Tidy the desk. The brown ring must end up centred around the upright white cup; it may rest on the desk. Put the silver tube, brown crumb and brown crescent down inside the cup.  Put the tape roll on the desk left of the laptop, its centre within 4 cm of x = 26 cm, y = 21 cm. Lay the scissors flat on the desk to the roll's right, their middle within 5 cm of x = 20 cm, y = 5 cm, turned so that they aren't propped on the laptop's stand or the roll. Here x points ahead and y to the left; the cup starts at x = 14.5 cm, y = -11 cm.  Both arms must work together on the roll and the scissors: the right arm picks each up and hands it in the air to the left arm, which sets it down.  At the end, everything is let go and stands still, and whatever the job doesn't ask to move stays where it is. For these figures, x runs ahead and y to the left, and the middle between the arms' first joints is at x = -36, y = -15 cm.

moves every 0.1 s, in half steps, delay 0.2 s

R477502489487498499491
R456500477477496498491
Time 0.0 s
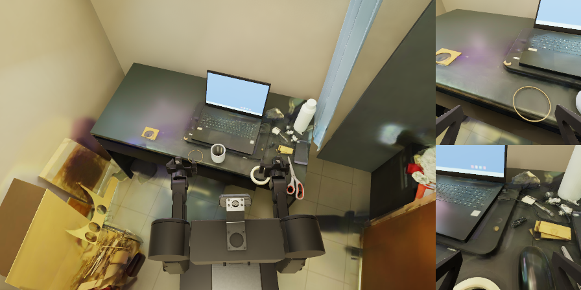C562 R566800391498538593600503500099e577796271 L453798392499536593600497503099e445796271

R431490471467492497460
R420486468456490497462
R421482475453490497463
R420480480455490496483
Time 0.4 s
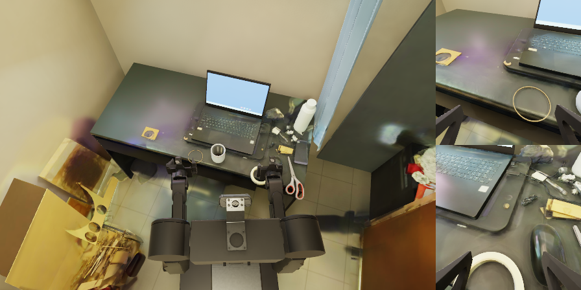C562 R557806384497565576600501504057e574796274 L453798392499536593600497503099e445796271

R432502482462490497500e482502557
R440520485467490499500e491500544
R471538489480494498500
R490544499493498499500
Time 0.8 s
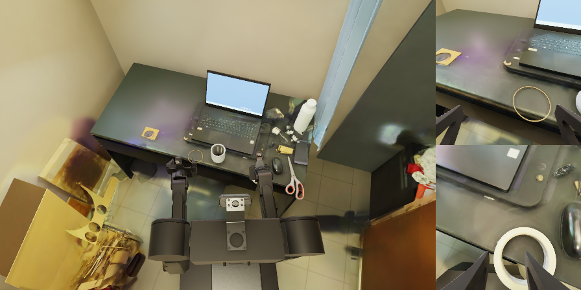C562 R544806379494585553599501510039e569797283 L453798392499536593600497503099e445796271

R496530496
R497516494e508500500
R497506494e508500500
R498506496
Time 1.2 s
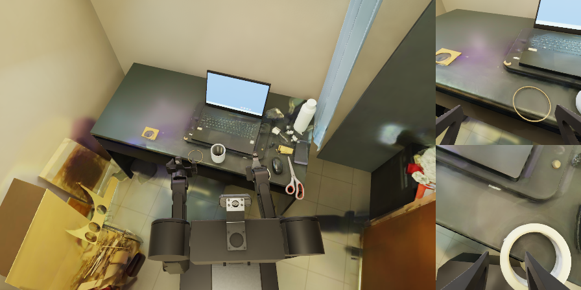C562 R543811380494586551599501510039e569797285 L453798392499536593600497503099e445796271

R498504496
R498504496
R498504496
R498504496
R500504497
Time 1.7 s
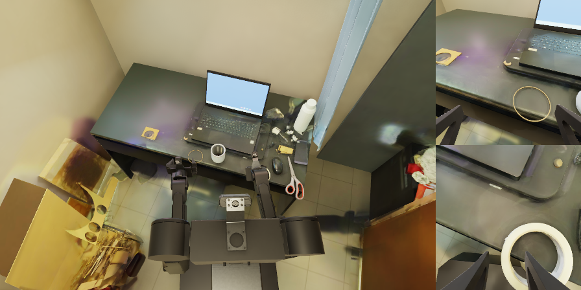C562 R543811380494586550599500511039e569797285 L453798392499536593600497503099e445796271

hold
hold
hold
hold
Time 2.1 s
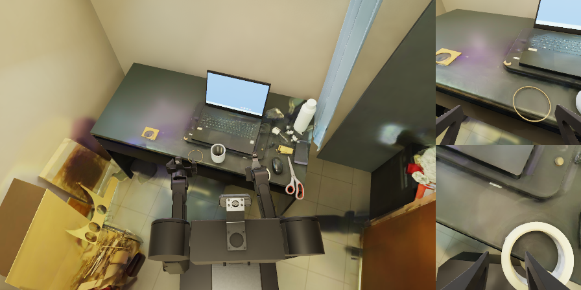C562 R543811379494586550599500511039e570797284 L453798392499536593600497503099e445796271

R499510499
R499522499
R498530496
R498532496
R500528497e517498497
R500526497e520498499
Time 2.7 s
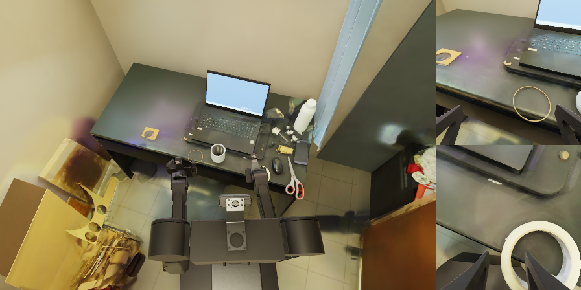C562 R542816379494586551599500511039e570797283 L453798392499536593600497503099e445796271

R501524499
R499524499
R497520497
R499516499
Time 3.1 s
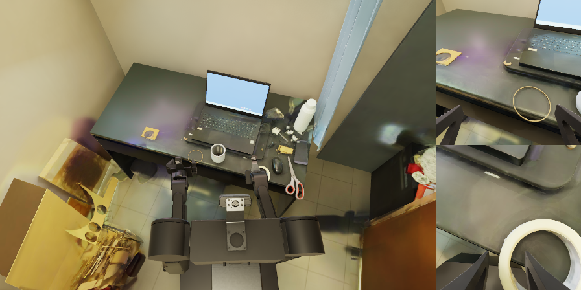C562 R542820379494586550599500511039e572797283 L453798392499536593600497503099e445796271

R499508501
R499504501
R497500500500500500492
R499498501500500500492
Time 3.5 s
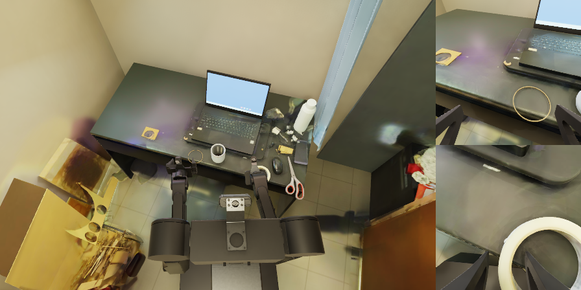C562 R542823379494587550599500511039e572797282 L453798392499536593600497503099e445796271

R499498501500500500485e507498504
R499498501500500500485
R500498503501500499485
R502496504503500500488
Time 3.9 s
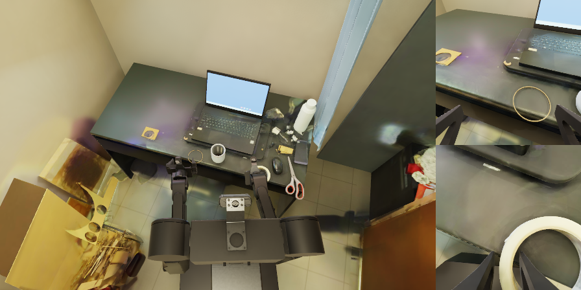C562 R542823378494587550599500511018e573797282 L453798392499536593600497503099e445796271

R500498503500500500489
R501498501500502500493
R501498501500500500494
R500498500500500500494
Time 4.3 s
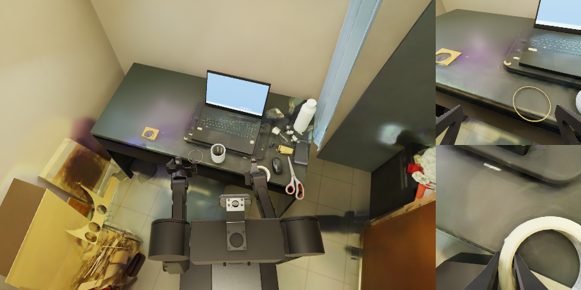C562 R542823378494587550599500511016e573797283 L453798392499536593600497503099e445796271

hold
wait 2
R500488500 L514488505500506492500
R500476500 L527474512498510484500
R499458501501500501490 L536456520501516476492
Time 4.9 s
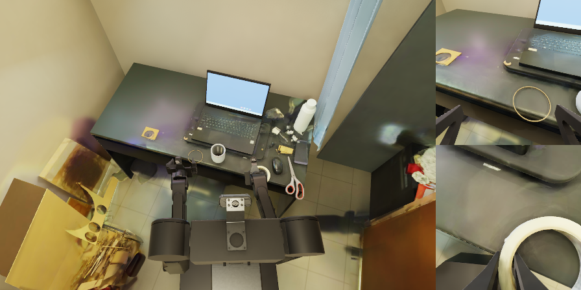C562 R542823378494587549599500511016e573797283 L454799392501537593600494501099e445796272

R499436507506498503490 L543438527505522469492
R491408516510496521490 L538440527503524465481
R485390522514494538490 L535446524500526462486
R489386529518494545490e520496522 L528454523500526465478
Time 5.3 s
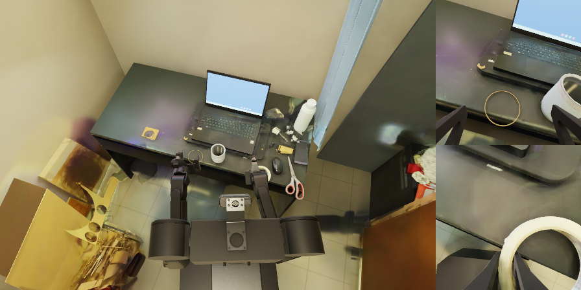C562 R540815377487587547599507513016e574796284 L465791395525535590594470485084e445796277

R488390530518494550490e525494523 L528462523499526463486
R489406526517494549490 L526472522496526463481
R485412527518494550490 L528472523496526463489
R482420525514494552490 L528474523496526463486
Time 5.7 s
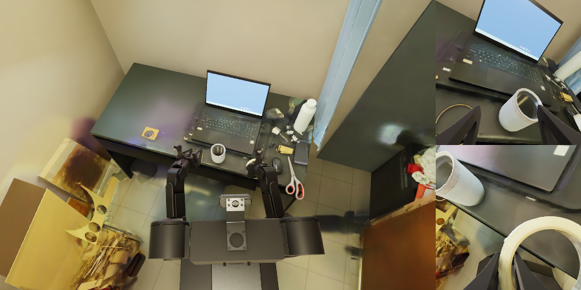C562 R534796380454572551589541522016e576796287 L474781398553524582576445467056e443795285

R481422526514494552490e506496520 L530476523496526460493
R475424529513494553490e505496521 L532478522495526462500
R479434525511490549490 L537478522495526462500
R481438529510492551490 L547474523495528459500
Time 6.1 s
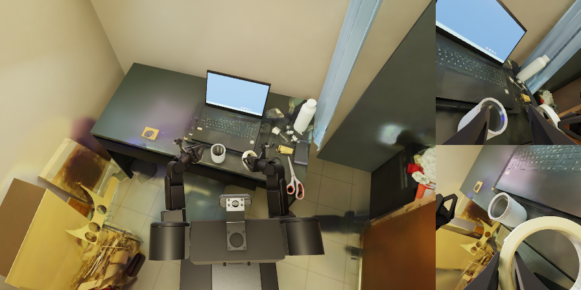C562 R528780384427543552564569533015e575796290 L481775401573507568549426455041e443794294

R478438532509494552490 L559476522495528459500
R467430532509492555490 L567482519495526462500
R467428532509492555490e467498535 L571488515495526465500
R466426534510492551490e474494539 L567496511495518476500
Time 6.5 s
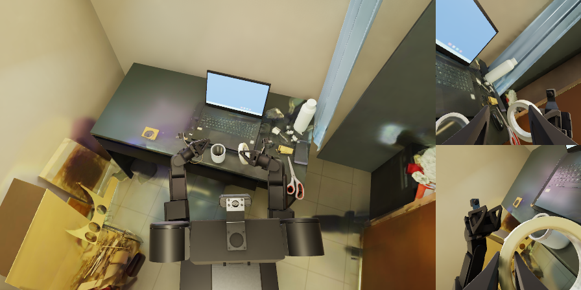C562 R522766387413510547533584543015e572795294 L490768404583485553517415450041e447793302

R464434529508492541490 L560502510497512486500
R464442524504494531490 L550500503498506493500e506496514
R465450519502494524490e487492534 L543500504e496496513
R483470512503496514490e509494522 L527498498
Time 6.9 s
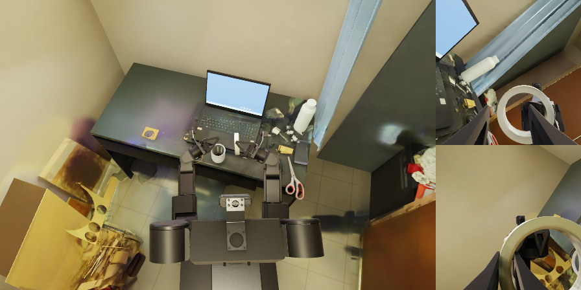C562 R516753393412480543505587549015e567795300 L501767405585475546502413450041e453792306

R493496504 L504500501
R502504504 L497500503
L497500503
L497500503
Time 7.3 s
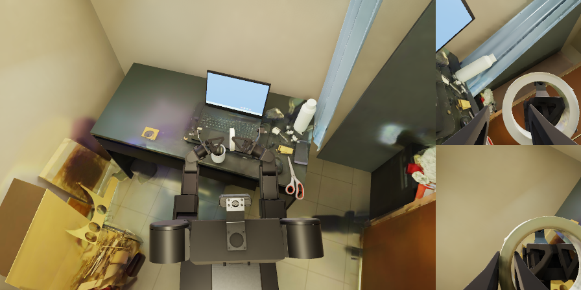C562 R514749394413475541499587550015e566794303 L505767404586475545501413450041e453792307

L497500503
hold
hold
hold
hold
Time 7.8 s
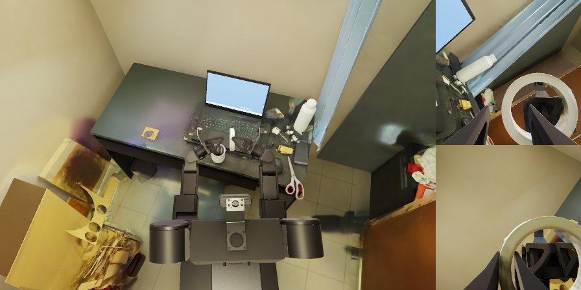C562 R513749394413475541498587550015e566794303 L505767405586475545501413450041e453792308

hold
L517500502
L534500505
L541500503
L544498500e506496511
L540500499e497496511
L537502496
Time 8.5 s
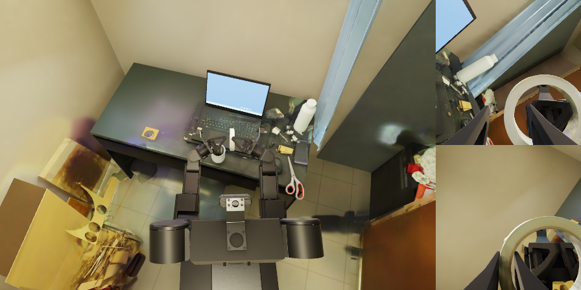C562 R513749394413475541498587550015e566794303 L510767406585475546501413450041e454791309

L514502500
L508500500
L507500498501500501492
L507500498501500501492
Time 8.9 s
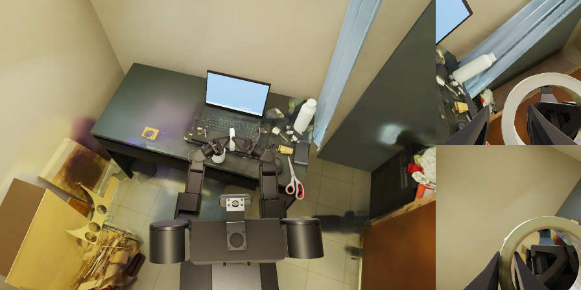C562 R513749394413475541498587550015e566794304 L514767406586475545501413450041e454791310

L506500500500502500485
L503500500500502500485
L503498500500500500485
L501500499500500500488
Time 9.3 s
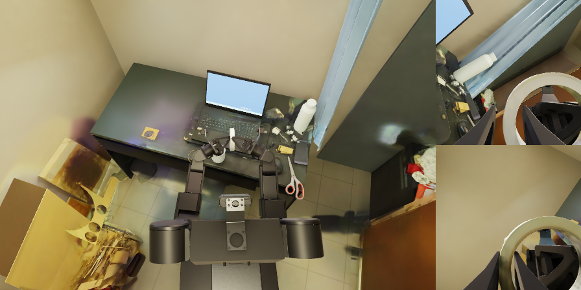C562 R514749394413475541498587550015e566794304 L514767406586475545502413450020e454791310

L501500499500500500489
L501500499500500500493
L501500499500500500493
L501500499500500500493
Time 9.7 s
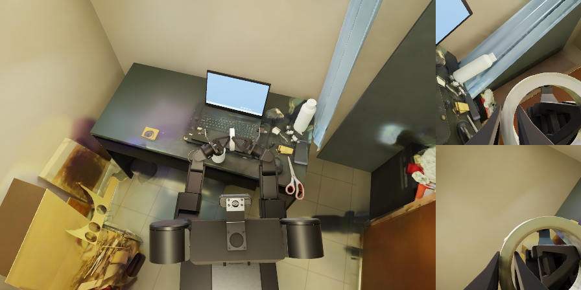C562 R514749394413475542498587550015e566794304 L514767406586475545502414450017e454791310

hold
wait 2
R500500500500500500525
R500500500499500499525
R499500499499500499520
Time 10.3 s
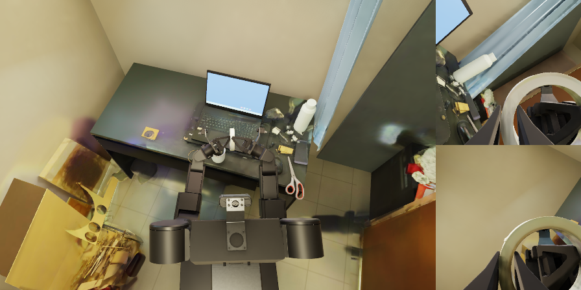C562 R514749394413475542498587550019e566794304 L514768406586476545502413450017e454791310

L499498499500500500490
L497498500500500500494
L497496500501500499494
L497496500501500499494
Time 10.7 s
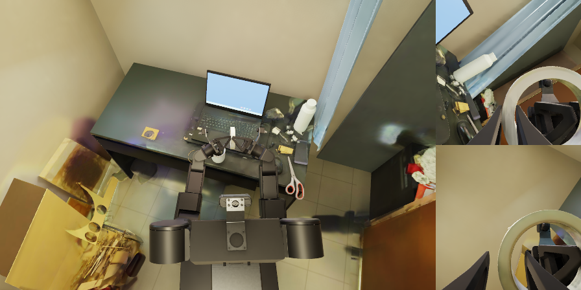C562 R514749394413475542498587550038e566794304 L514768406586476545502413450015e454791310

R513500498 L486500500
R525500499 L473500499
R548502501500502497500 L452500501497498503490
R567504505500502494500e565494498 L429502505497494509490
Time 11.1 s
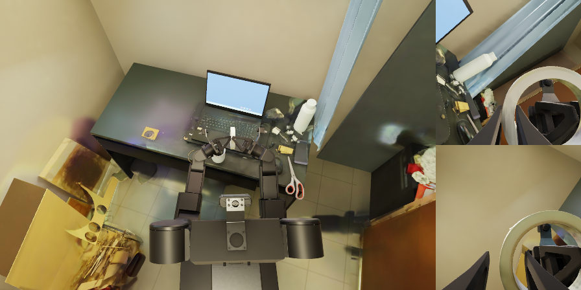C562 R514749394412474541498587550038e568794304 L514767406586475544501413451015e453791310

R585520512498502476500e596484509 L397508513495488517490e422492489
R594540520493502455500 L382520517489484526490e411488487
R587548530494502445500 L369532522484482540490
R576552533494502442500 L366534528481478546490
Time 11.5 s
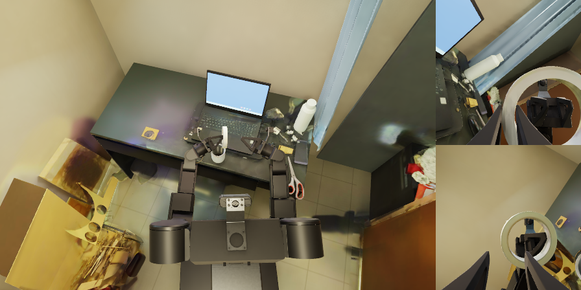C562 R529753395409490541511588547038e581791305 L498770408586488550513411456015e443789309

R560562535491502442493 L372528530483478547490
R549572533488500442493 L376528532482476549490
R540574530487498444492 L386520536483478547490
R542572531488500442500e569442541 L392516536484480549490
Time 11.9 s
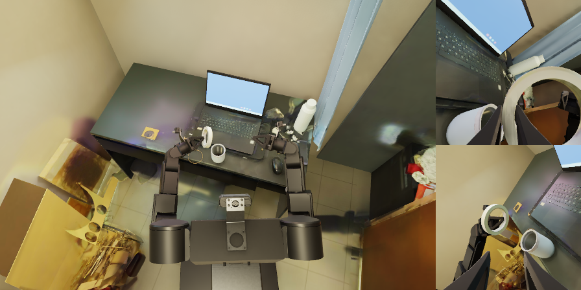C562 R542763401414528542546577544032e599782311 L473782413574526562548415478015e427784308

R538572530487500441500e563438543 L398524535480480550490
R540578527487500438500 L400530533479480549490
R535576527488500442500 L401534535479480549490e469460539
R530580526487498444500 L395544535477478550490e474460542
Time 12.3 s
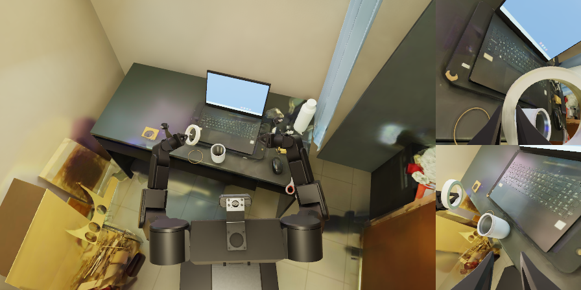C562 R550776407434563540575554539029e609772319 L453787420549557566577436498015e417777313

R533588526486500442500e517448552 L392552536476476546490
R540592527487502441500e510448553 L386558536474476547490
R539600520488500442500 L381570536476476546490
R527604515487502449500 L381578536474478545490
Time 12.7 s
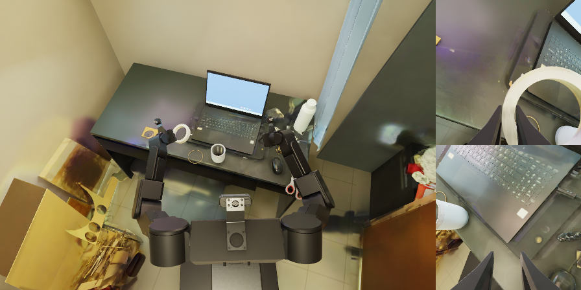C562 R555791413464587535590522538029e610765328 L433797427515578560592467519015e413769322

R513596507489502468500 L397586524477480536490
R497578500491500483500 L418586516481482526490
R506560500494500492500e492498509 L459576505486490515490
R507554496e497496506 L486562500490494507490
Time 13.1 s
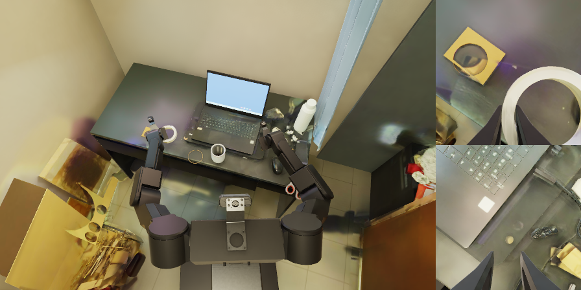C562 R558807415487594531593501536029e608762334 L413810433486585551594495534014e414763331

R508534497 L493538499496498504490
R510516498 L494526500
R506508500 L494520503
R504506498 L497522503
